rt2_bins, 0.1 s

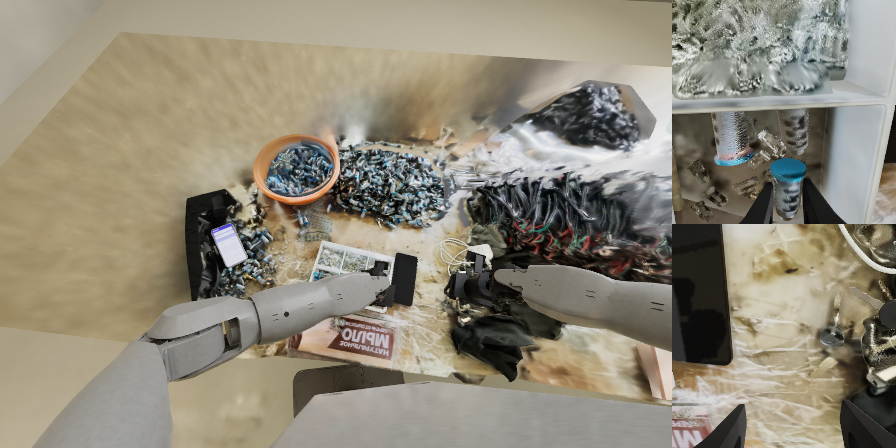R 329 -315 135, 16 13 -98, -34 -92 -18, 50. L 358 -108 26, 2 -20 -98, -33 -93 18, 16. Base. Head -6 62. Camera 166 52 931, 47 -5 -88, -11 -99 0

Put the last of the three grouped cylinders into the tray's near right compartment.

0 128 128 128 128 128 128 111 128 127 128 128 128 127 167 128 128 128 128 128
